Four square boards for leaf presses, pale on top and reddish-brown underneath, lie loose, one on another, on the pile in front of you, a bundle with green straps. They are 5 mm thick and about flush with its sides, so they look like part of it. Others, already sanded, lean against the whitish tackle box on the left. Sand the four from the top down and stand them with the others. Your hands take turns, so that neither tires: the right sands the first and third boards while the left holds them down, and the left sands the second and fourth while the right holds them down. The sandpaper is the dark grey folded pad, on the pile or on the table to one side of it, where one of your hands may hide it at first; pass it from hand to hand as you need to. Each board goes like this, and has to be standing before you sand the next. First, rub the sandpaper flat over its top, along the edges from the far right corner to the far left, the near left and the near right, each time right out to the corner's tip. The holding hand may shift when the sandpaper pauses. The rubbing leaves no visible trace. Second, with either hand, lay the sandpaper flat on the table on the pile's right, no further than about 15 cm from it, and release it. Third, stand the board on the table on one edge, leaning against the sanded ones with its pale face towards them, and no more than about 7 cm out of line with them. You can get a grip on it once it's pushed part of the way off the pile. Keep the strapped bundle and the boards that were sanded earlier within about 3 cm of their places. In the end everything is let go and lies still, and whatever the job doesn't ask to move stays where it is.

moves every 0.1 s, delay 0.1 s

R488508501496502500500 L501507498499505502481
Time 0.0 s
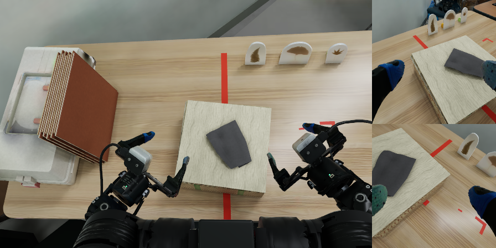C567 R535678314452545576578482560095e564648220 L473672310559524577579501439095e433646220

R476517503493504499500 L503515494497510504481
R466517504492503500500 L503520493496513505489
R478508503496502501500e494509509 L503513494497509503500e476490515
R479508504497502501500e493509509 L502512495498508503480e474488517
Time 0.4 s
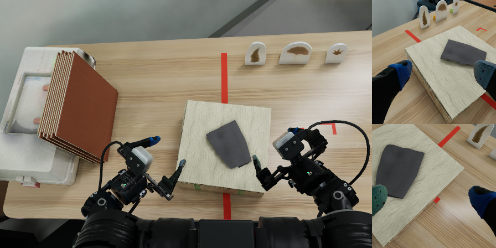C567 R527685314456553572580488558095e560652222 L473677309566529569572502430076e430645223

R475515504494503499500 L504517492497511504481
R467519504492503500500 L504521492496513505490
R480511503495502500500 L503513494497509503500e484492516
R481512503495503500500 L502512494497508503480e483490518
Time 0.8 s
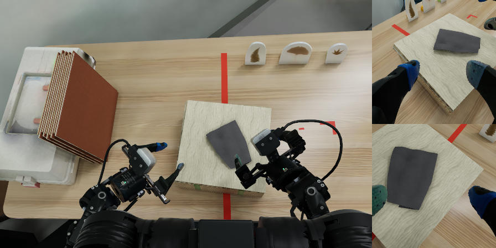C567 R517690315459559569582492556095e555657226 L474682307573535559562504421058e423643229

R477517504493504499500 L503517492496511504480
R469518503492503501500 L502519492496512505489
R480512503495503500500 L501513495498508503500e490494517
R492505502 L502514494497509504480e489494520
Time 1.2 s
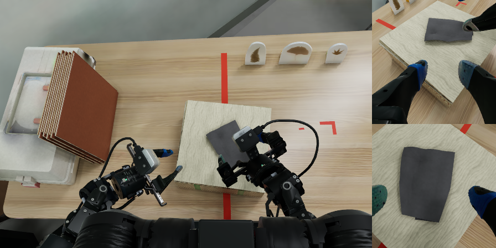C567 R507697316462566565585497552095e548660230 L475688305578541547550504413038e418642236

R499501501e506501505 L502519491496512505481
Re509500505 L502518492496512505489
L500511495497507503500
L501509496498506502480e494495514
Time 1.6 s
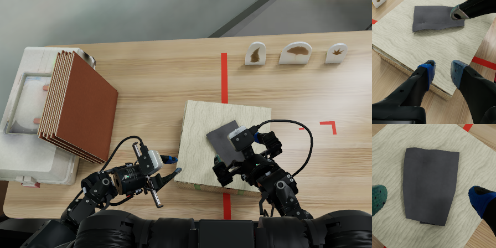C567 R507697316463566565586497552095e548661232 L476694303581547535538504408019e416641243

L502511493497507502481e493494516
L499510495498506503493
L500508496498505502500
Re506500504 L500509494498505502500
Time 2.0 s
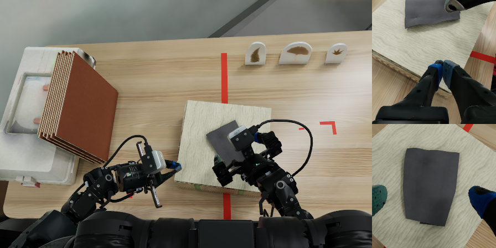C567 R507697317463566565586497552095e548661232 L476697302582551528530503405000e415641247

Re507500504 L502509494498505502500e497497513
L502509494497505501500e496495515
L499505497498503501500
L498502498
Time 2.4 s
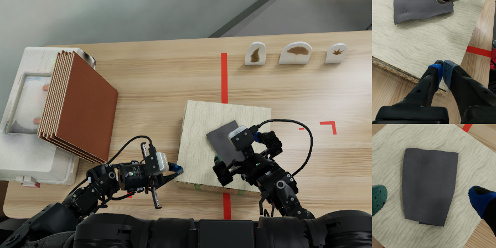C567 R507697317463566565586497552095e550661233 L477700301582552522525502403000e415640251

L499501497
L499501497
L500501497
L499501497
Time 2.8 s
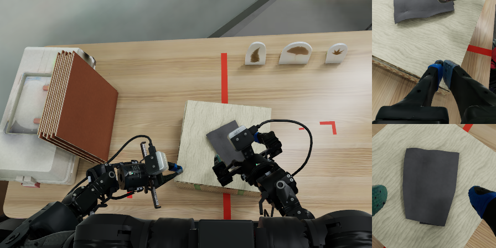C567 R507697317463566565586497552095e550661233 L477700301582553522525501403000e415640251

L499501498
hold
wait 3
R500512499
R501524497
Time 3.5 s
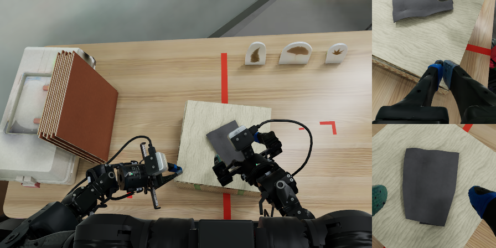C567 R507698317463566566586497552095e550661233 L476700301582553521525501403000e415640251

R501524496
R501516497
R500510498
R500509500
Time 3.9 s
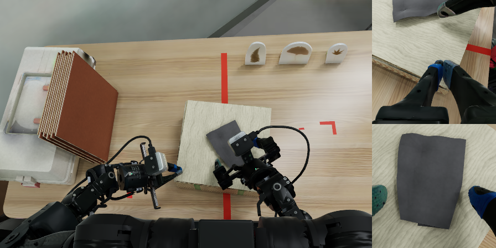C567 R507706316463567565586497552095e550661233 L476700301582553521525501403000e415640251

R500505500
R501502500
R501503499499500499460
R501502499499500499460
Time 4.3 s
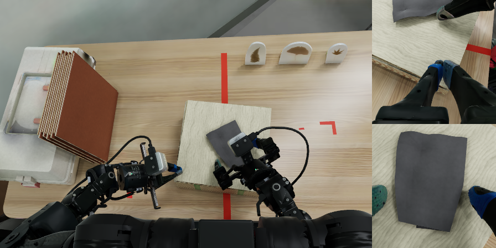C567 R507706316462566565586498552082e550661233 L476700301582553521525501403000e415640251

R501502499499500499469
R501502499499500499469
R501502499499500499469
R508492507499498499490
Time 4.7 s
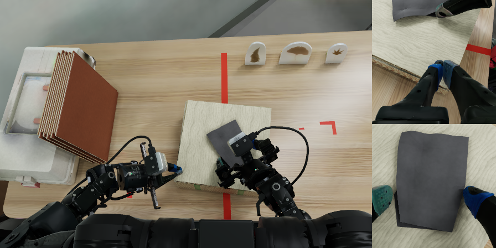C567 R507706316462566565586498552082e551661234 L476700301582553521525501403000e415640251

R515483516499495500490
R523484527501494501490
R524488534502494502490
R522494531501495502490
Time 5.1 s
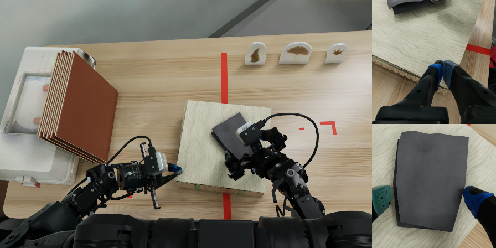C567 R513703322458568560581499558082e554661239 L476700301582553521525501403000e415640251

R523496530501495502490
R522496529500495502490
R522496529501496502490
R512495519501497502490
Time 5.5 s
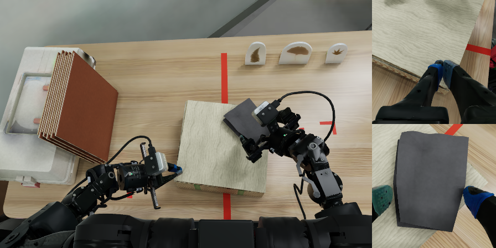C567 R523703334451568555576501566082e560661250 L476700301582553521525501403000e415640251

R510496515501498502490e515492517
R508496515501497502490e517490518
R511497515501497500490
R506496511500497502490
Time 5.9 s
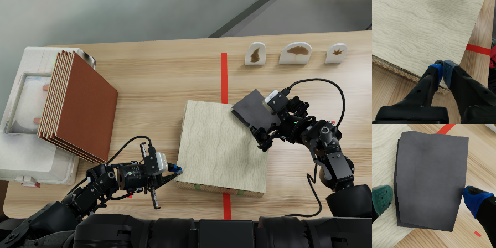C567 R528703339450568553573501568082e564658257 L476700301582553521525501403000e415640251

R503496509500498503490
R504496509
R502496508501498502490e512490511
R502496507501498502490e514488512
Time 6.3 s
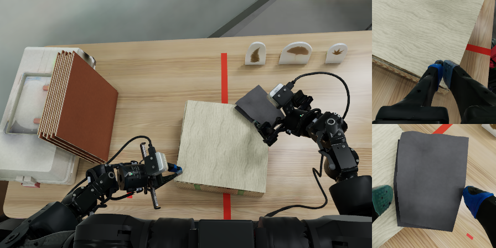C567 R529702341447568551572504570082e566657261 L476700301582553521525501403000e415640251

R504497507
R501497506501499501490
R499496505
R498496503e504496503
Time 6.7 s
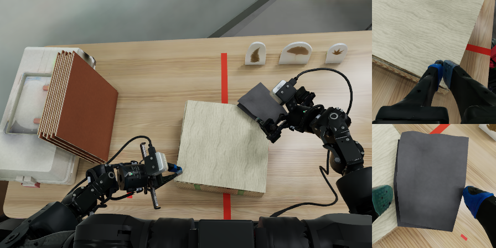C567 R531703343447568551571503570082e568654264 L476700301582553521525501403000e415640251

R497496501e504496502
R498497501
R497496502
R497496502
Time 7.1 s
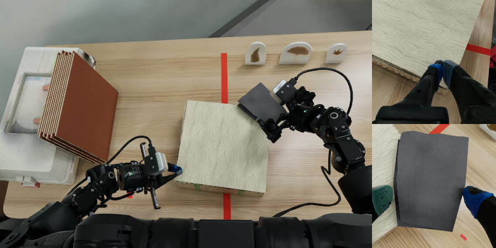C567 R531703343447568550571503571081e569653264 L476700301582553521525501403000e415640251

R498496502
R498498501
hold
hold
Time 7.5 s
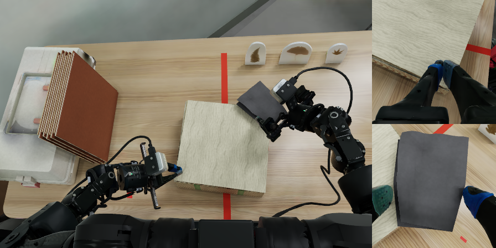C567 R531702343446567551571503571081e569653264 L476700301582553521525501403000e415640251

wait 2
R502504499500498500490 L500505500
R504507498 L500510500
R507509497500498499490 L501511500500501500500
R506508497e508493504 L501508501e500500509
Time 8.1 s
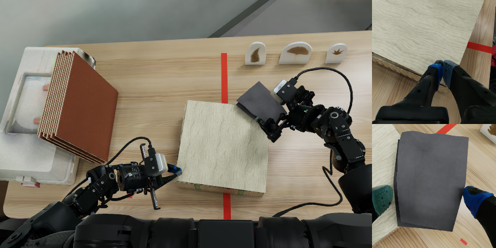C567 R531703343444566550569503572081e569653265 L476702300582553521524501403000e415641252

R504507498e508492505 L501507501e499498510
R503506499 L499507501
R501505500 L499507502
R502505500 L500508502
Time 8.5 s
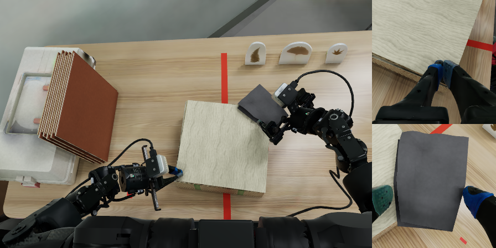C567 R532705343444567550568503573081e571651266 L476705300583552520524500403000e416641254

R501504500 L501507501
R500503499e502497503 L499507499e500499504
Re503497503 L499507498500501503500e499498504
R502501500 L498507498500501504500
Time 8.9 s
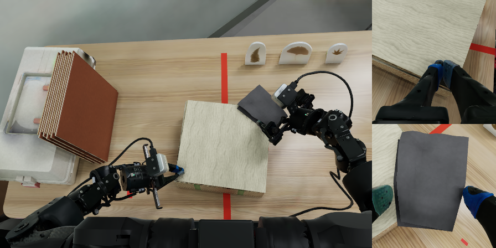C567 R532706342444567549568503573081e571651266 L477705301584550521524501403000e416642255

L497506498500500503500
L497506498500500503500
L497506498500500503500
L498506498499500503500
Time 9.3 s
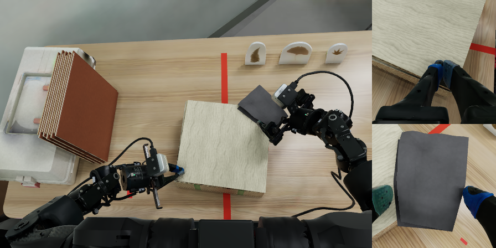C567 R532706343444567549568503573081e572650267 L477705301584550521524501403000e416642256

L498506498499500503500
L497506498500500503500
L497506498500500503500
L497506498500500503500
L497506498500500503500
L497506498500501503500
R500501500 L497506498500501504500
R500502499 L497507498500501504500
R500502499 L497507498499500503500
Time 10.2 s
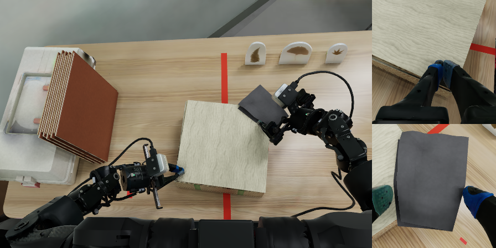C567 R532706343445567550569503573081e572650267 L477705301584550521524501403000e416642256

L497506498499500503500
R499501499 L497506498499500503500
R499502499 L497506498499500503500
R499502499 L498506498500501503500
L498506498500501503500
L497506498499500503500
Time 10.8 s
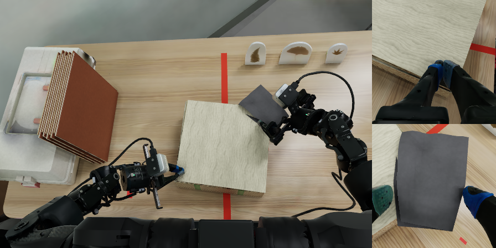C567 R532706343445566550569503573081e572650267 L477705301584550521524501403000e416642256

L497506498499500503500
L498506498499500503500
L497507498500500503500
L497506498500501503500
L497506498500501503500
L497506498499500503500
L498507498499500503500
R500501500 L497507498499500503500
L497507498499500503500
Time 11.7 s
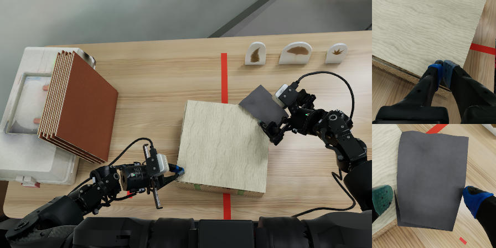C567 R532707343444566550569503573081e572650267 L477705301584550521524501403000e416642256

L498507498499500503500
L498507498499500503500
L497507498499500503500
L498506498500500503500
L498507498500500503500
L497507498499500503500
L498507498499501503500
L498507498499501503500
L497507498500500503500
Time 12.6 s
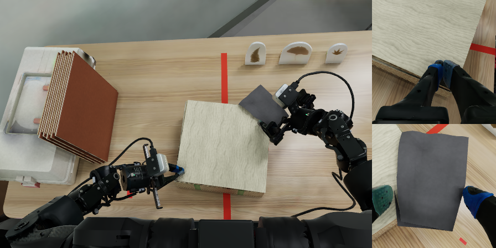C567 R532707343444566550569503573081e572650267 L477705301584550521524501403000e416642256

L498507498500500503500
L497507498500500503500
L497507498500500504500
L497507498500500504500
R500501499 L497506498500500503500
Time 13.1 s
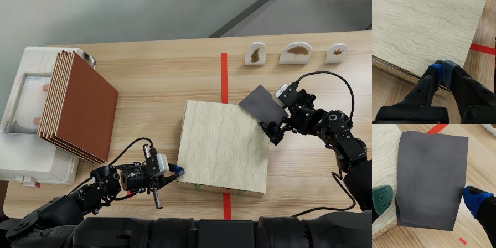C567 R532707343444566550569503573081e571651267 L477705301584550521524501403000e416642256

L497506498499501503500
R485501502 L497506498499501503500
R470500505 L497507498499500503500
R473501502e492502509 L497506498500500503500
R472502500499497500490e492501510 L497506498500500503500e498495507
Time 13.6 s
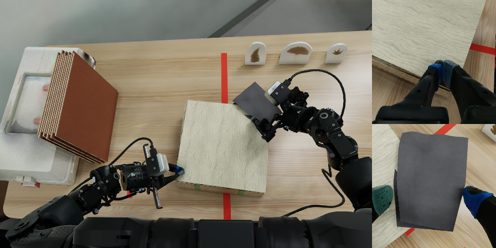C567 R525706345445566551569502572081e568652269 L477705301584550521524501403000e416641256

R468502502 L497506498500500503500e497495508
R474502500 L498506498499501504500
R475502500 L498506498499501503500
R472502504499499500490 L497506498500501503500
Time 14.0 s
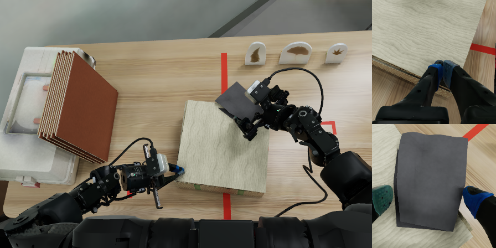C567 R515706347444566550568502573081e564653273 L477705301584550521524501403000e415640258

R475502502 L497506498
R476502501 L497506498
R473502505 L497506498
R477502502 L497506498
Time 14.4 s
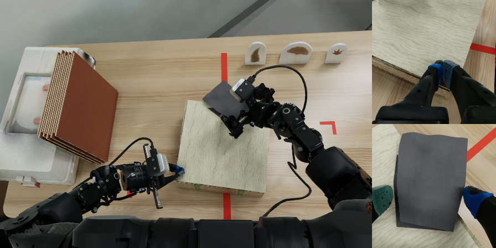C567 R503706349443565550568502574081e558654276 L477705301584550521524501403000e415640258

R476502501 L497506498e499496506
R473502505499500499490 L497506498e498496507
R477502503 L497506498499500503500
R477503502 L497506498
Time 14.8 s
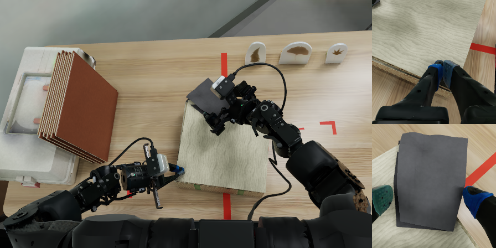C567 R492706350442566548566503575081e550655280 L477705301584550521523501403000e415639259

R474502505 L497506498
R478502502 L497506498
R477501502499499500490 L497506498
R473502506 L497506498
